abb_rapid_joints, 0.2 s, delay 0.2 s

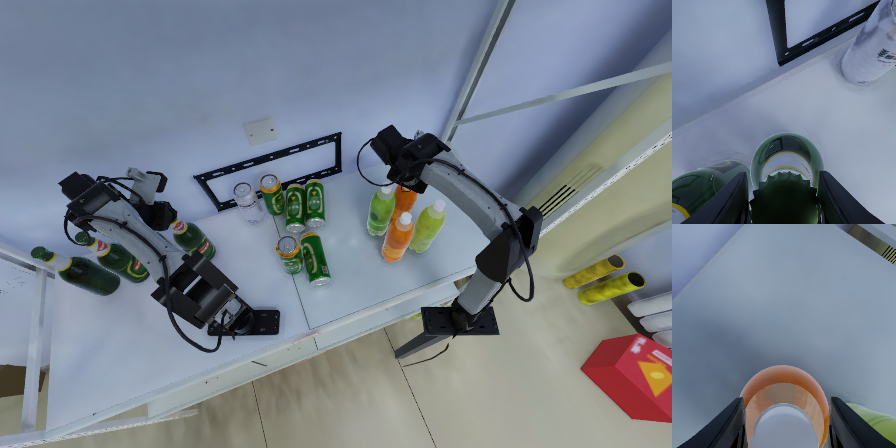R joints 37 99 99 -76 33 64, 341 -167 245, 49 -32 -81, -52 -85 2, 42. L joints 53 77 81 -75 28 55, 228 477 257, 55 -6 -84, -12 -99 -2, 34. Camera -171 50 929, 47 -1 -88, -1 -100 0
T_ROB_R: MoveAbsJ [37.3,99.1,99.3,-76.4,33.5,64.0], vmax, fine, tool0;
T_ROB_R: g_MoveTo 41.6;
T_ROB_L: MoveAbsJ [52.6,76.8,81.1,-75.4,28.2,55.3], vmax, fine, tool0;
T_ROB_L: g_MoveTo 34.2;

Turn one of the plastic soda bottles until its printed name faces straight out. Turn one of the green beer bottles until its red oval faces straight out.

T_ROB_R: MoveAbsJ [36.5,97.7,103.3,-79.6,31.1,56.3], vmax, fine, tool0;
T_ROB_R: g_MoveTo 71.6;
T_ROB_L: MoveAbsJ [54.8,86.6,88.8,-89.9,35.9,83.3], vmax, fine, tool0;
T_ROB_L: g_MoveTo 30.0;
